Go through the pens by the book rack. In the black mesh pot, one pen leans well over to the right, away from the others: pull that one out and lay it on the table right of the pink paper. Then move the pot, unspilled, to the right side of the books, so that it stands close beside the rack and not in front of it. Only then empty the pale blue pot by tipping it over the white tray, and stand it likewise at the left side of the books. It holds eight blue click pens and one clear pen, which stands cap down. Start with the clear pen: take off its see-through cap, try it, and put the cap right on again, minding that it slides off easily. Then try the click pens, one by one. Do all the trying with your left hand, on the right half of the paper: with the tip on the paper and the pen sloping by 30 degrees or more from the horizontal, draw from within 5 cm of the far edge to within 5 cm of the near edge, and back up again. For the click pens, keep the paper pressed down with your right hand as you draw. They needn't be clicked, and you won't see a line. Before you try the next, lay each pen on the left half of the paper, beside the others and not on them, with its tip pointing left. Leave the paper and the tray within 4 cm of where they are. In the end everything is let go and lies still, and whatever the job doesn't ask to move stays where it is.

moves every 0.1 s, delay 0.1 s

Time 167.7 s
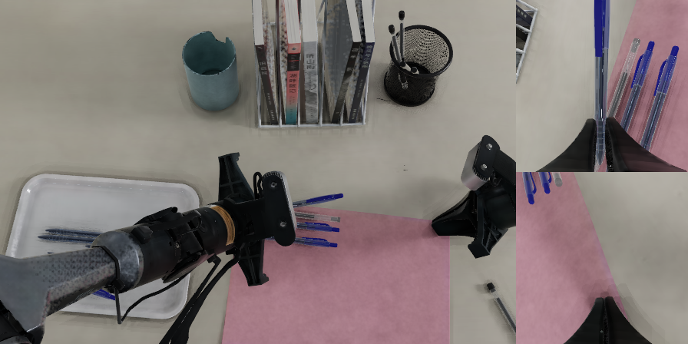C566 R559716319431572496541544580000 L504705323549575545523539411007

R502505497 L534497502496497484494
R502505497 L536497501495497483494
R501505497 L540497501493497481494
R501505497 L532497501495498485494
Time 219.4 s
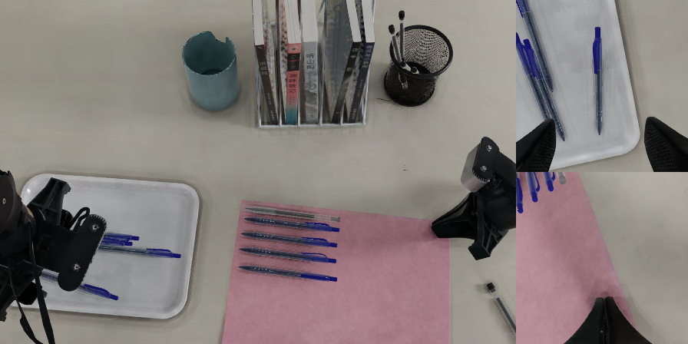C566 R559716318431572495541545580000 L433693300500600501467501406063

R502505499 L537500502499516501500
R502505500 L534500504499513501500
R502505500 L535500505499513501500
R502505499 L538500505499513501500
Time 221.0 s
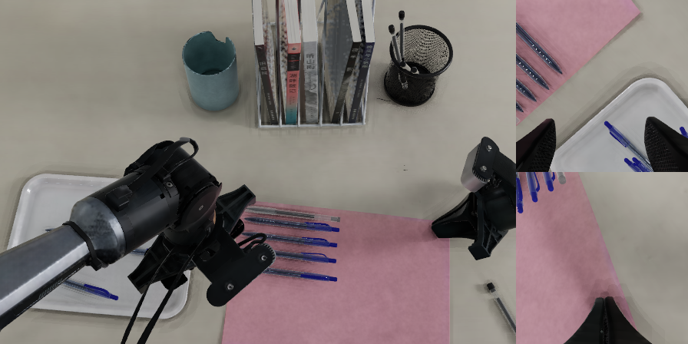C566 R559716318431572495541545580000 L479692302500600499424499435063

R502505499 L534501503502504499500
R502505499 L531500502502504499500
R502505499 L529500503502503499500
R502505499 L529501503502503499500
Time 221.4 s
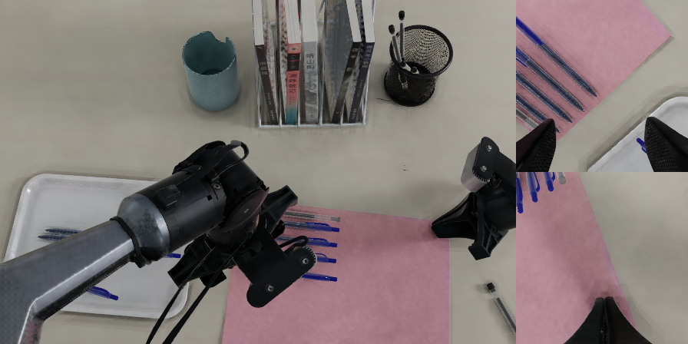C566 R559716318431572495541545580000 L492692302502600501420502440063

R502505499 L526501502502503500500
R502505500 L522501502502502500500
R502505499 L517501501
R502505499 L514501502502501500500
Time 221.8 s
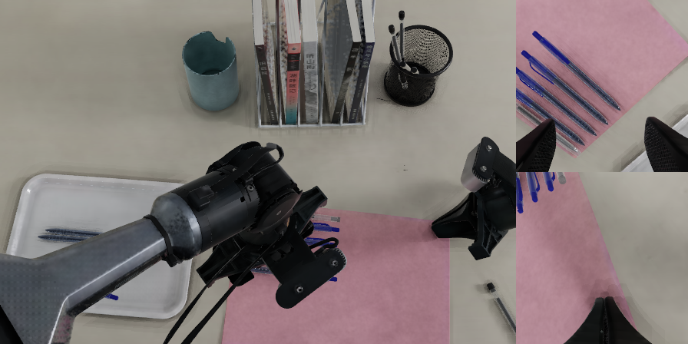C566 R559716318431572495541545580000 L500693303503600502418504442063

R502505500 L513501502
R502505499 L513501502
R502505499 L512501501502501500500
R502505499 L512501501
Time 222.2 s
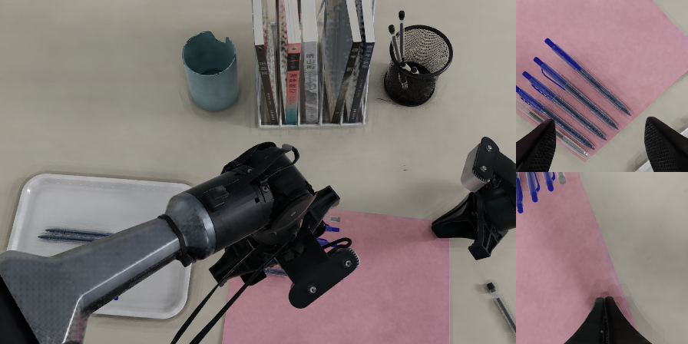C566 R559716318431572495541545580000 L503693303504600502418504443063

R502505500 L511501501502501499500
R502505500 L508501502
R502505499 L506501502
R502505499 L506501502
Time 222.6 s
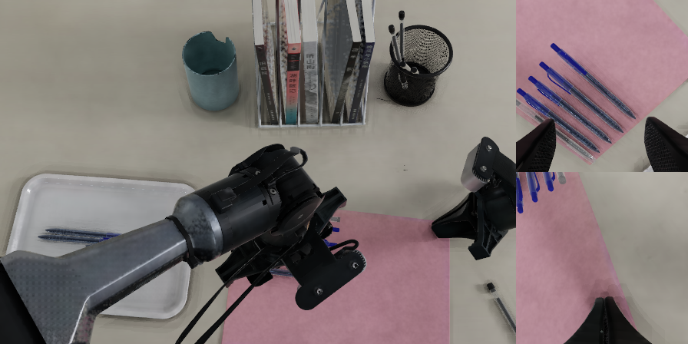C566 R559716318431572495541545580000 L505693303504600503418505444063

R502505499 L505501502
R502505500 L505501502
R502505499 L505501502
R502505499 L505500502
R502505499 L504500502
R502505499 L502500501
R502505500
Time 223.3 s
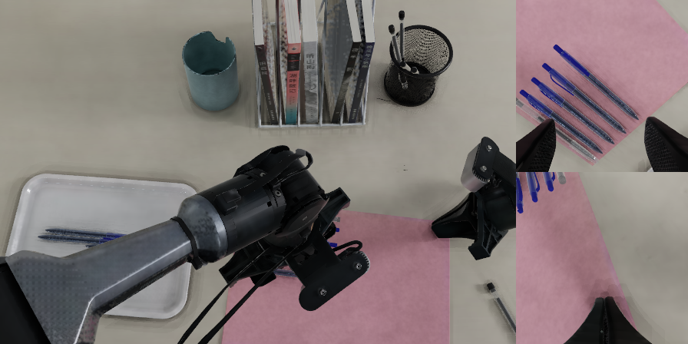C566 R559716318431572495541545580000 L505693303504600504417505444063

R502505499
R502505499
R502505500
R502505499 L500502501500497500500
R502505499 L500504502500494500500
R502505499 L499509502499488500493
R502505499 L497512502498482500493
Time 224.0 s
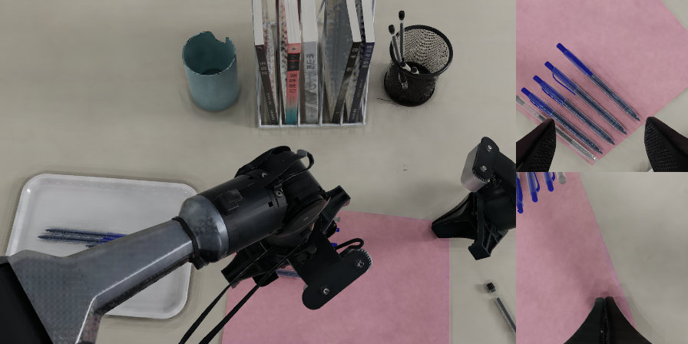C566 R559716318430572495541545580000 L506693303504600504420506440061

R502505499 L496515501498478501488
R502505500 L494517501498476501491
R502505499 L494518502498475501487
R502505499 L493518502498475501491
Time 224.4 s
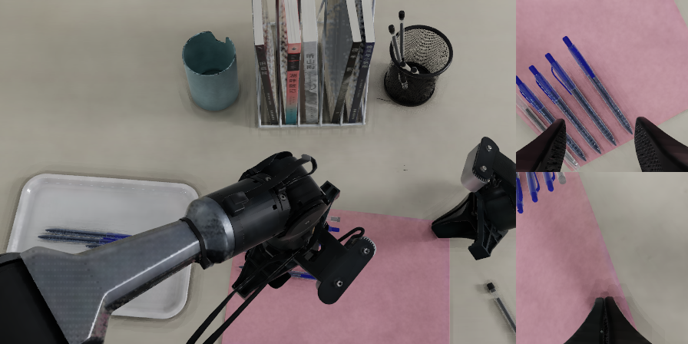C566 R559716318430572495541545580000 L506698303503600504436505424046

R502505499 L494517502498475501488
R502505499 L494517501498474501491
R502505500 L494517502498474501488
R502505499 L494518502497474501491
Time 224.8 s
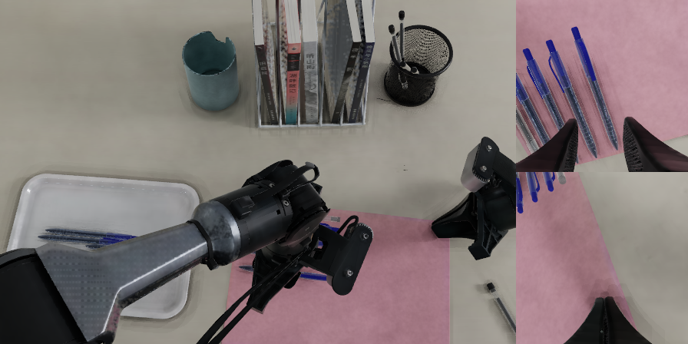C566 R559716318430572495541545580000 L505702303501600503455503411032

R502505499 L494523502498478500491
R502505499 L494527502498482500495
R502505499 L495529502499488500500
R502505499 L496529501499493500500
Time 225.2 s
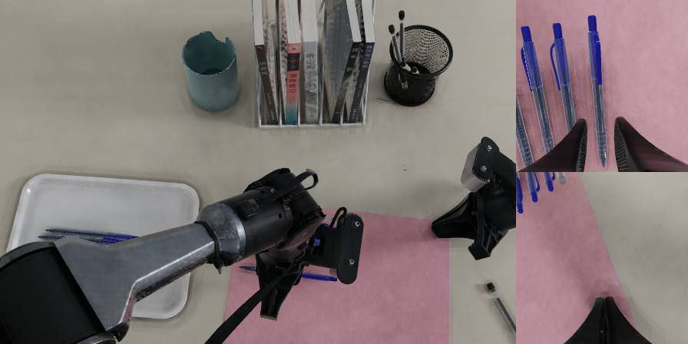C566 R559716318430572495541545580000 L504710303500600502480502402020

R502505500 L497522501499496500500
R502505500 L497515501
R502505499 L497508501
R502505499 L497504501
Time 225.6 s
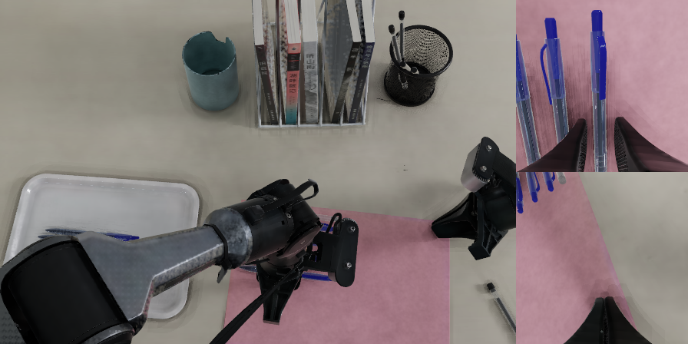C566 R559716318430572495541545580000 L504717303500600502483501401020

R502505499 L497503501
R502505499 L497503501
R502505499 L497503501
R502505499 L497503501
R502505499 L497503501499498500480
R502505500 L497503500499499500480
R502505500 L498503500499499500493
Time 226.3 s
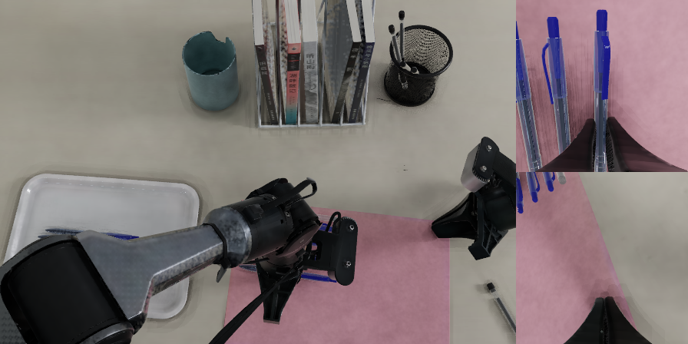C566 R559716318430572495541545580000 L504717303500600501484501401008

R503505499 L498502500500500501494
R502505499 L498502500500500501494
R502505499 L498496499
R502505499 L497490499
R502505499 L499481500502500500494
R502505499 L501473501504500498493
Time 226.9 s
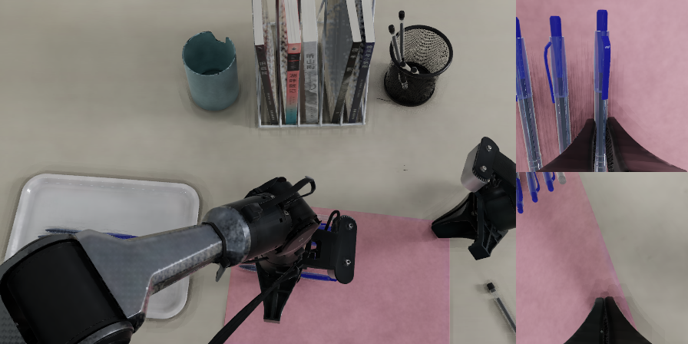C566 R559716318430572495541545580000 L504717303500600501485501401007

R502505499 L509470505508498493494
R502505500 L515472508512496488494
R502505499 L520476510514494484494
R502505499 L525478511515493482493
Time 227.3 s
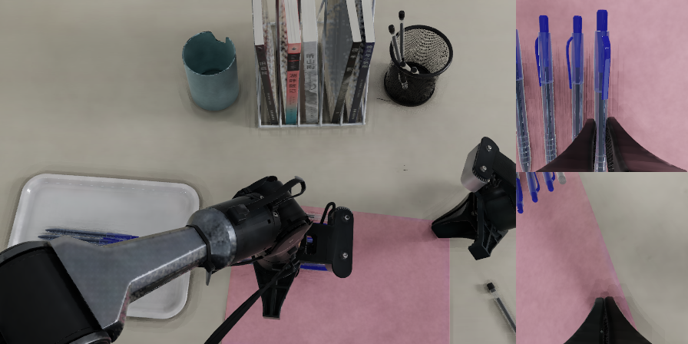C566 R559716318430572495541545580000 L504712306507599508490509401007

R502505499 L527478510514494481493
R502505499 L526479509513495481494
R502505499 L522480507510496484493
R502505500 L520481506508497486494
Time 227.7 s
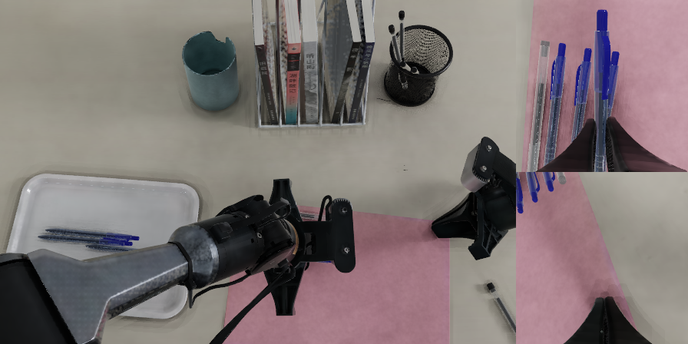C566 R559716318430572495541545580000 L510709309523595523502523403007

R502505499 L518481504507498488493
R502505499 L518481504506499489493
R502505499 L517482503506499489494
R502505499 L515482502505500491494
